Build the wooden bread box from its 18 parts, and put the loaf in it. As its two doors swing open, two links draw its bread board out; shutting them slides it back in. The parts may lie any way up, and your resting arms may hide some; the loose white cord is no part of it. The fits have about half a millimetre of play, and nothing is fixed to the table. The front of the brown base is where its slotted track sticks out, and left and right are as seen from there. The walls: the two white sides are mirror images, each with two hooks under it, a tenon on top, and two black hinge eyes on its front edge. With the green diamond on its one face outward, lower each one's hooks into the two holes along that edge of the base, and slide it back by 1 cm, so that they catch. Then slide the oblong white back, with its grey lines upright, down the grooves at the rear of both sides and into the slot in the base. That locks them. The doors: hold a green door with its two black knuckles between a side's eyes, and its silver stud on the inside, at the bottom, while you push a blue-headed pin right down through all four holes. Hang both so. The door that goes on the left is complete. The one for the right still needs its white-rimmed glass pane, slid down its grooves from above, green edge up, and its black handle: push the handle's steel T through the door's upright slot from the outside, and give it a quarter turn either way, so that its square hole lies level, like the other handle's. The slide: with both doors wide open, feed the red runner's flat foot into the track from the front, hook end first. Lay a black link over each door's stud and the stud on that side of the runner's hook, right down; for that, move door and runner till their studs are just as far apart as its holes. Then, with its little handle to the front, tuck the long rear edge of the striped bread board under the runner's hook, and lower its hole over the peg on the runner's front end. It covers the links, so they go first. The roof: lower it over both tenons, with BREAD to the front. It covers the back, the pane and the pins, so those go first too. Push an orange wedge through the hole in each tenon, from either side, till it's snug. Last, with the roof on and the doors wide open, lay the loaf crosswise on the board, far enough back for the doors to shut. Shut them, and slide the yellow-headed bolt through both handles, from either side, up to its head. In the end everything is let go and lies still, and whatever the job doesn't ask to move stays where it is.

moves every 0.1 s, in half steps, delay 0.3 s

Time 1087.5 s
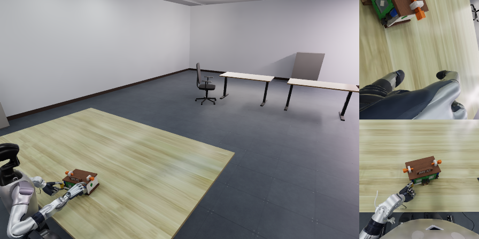C524 R355725482516562577553429546042e313719407 L287761527588499548501600499036e217736490

L496502500
L497502502
hold
hold
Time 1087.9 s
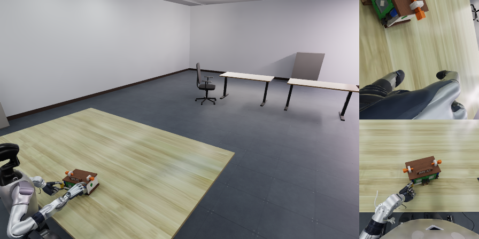C524 R355725482516562577553429546042e313719407 L286761527588500548501600498036e218736489

hold
hold
L503500498
L508500497
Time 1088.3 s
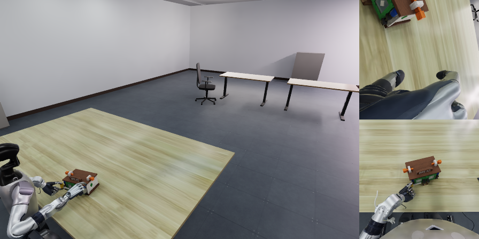C524 R355725482516562577553429546042e313719407 L286761527588500548501600498036e218736489

L511500495500498500490
L514500496e521512484
L510500496e517510486
L504500500
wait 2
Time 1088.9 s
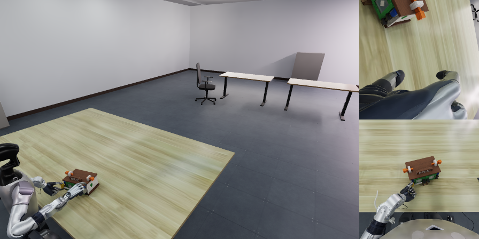C524 R355725482516562577553429546043e313719407 L288761527587500549502600498036e219737488

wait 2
L507500496500502500507
L513500494
L517500494
L519498493
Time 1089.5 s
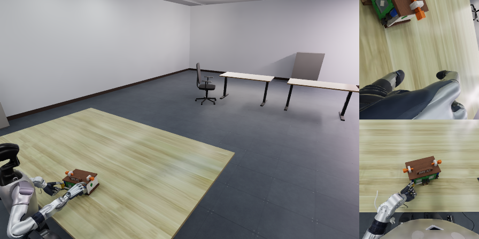C524 R355725482516562577553429546043e313719407 L288761527587500549501600498036e221738487

L513500494e520508487
L513500494e522508486
L514500496501500502500
L510500496
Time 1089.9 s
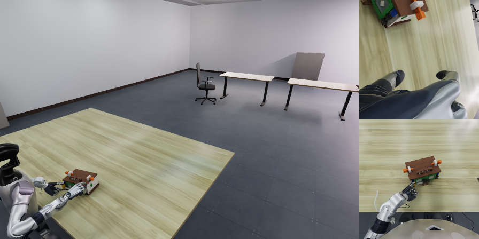C524 R355725482516562577553429546043e313719407 L291761526588500548501600498036e223739486

L505502497
L503502498
hold
hold
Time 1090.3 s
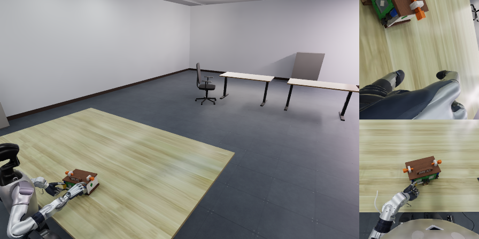C524 R355725482516562577553429546043e313719407 L292760526588500548501600499036e225740485

hold
L510500496499500503500
L516500495
L516502495500500504500
L516502495
L513502494
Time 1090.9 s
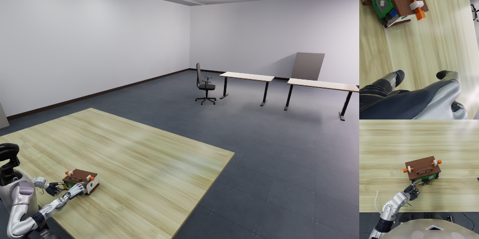C524 R355725482516562577553429546043e313719407 L293760525588500548501600499036e226740485

L513502494
L513502494
L512502497
L508502497e513502491
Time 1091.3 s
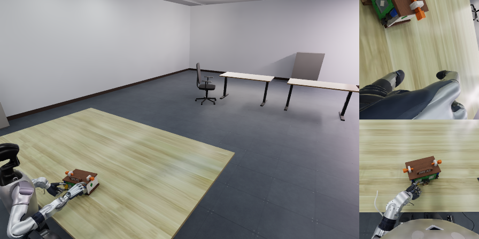C524 R355725482516562577553429546043e313719407 L296760525588501548499600499036e229741485

Le509502492
hold
hold
hold
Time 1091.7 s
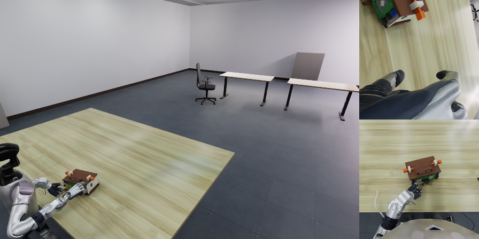C524 R355725482516562577553429546043e313719407 L298760524587501548499600499036e231741485

hold
L503502498
L510502496
L511502495
